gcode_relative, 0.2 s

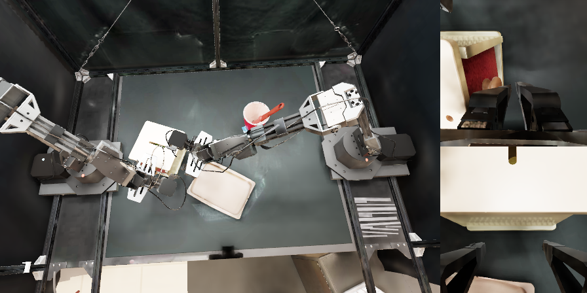R 3 123 59, 21 51 -83, 93 -37 1, 67. L -60 257 51, 21 -5 -98, -91 36 -22, 5. Camera -305 9 926, 37 0 -93, -5 -100 -2

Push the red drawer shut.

T2 G91 G1 X-0.5 Y0.0 Z0.3 A0.0 B0.0 C0.0 S5.2
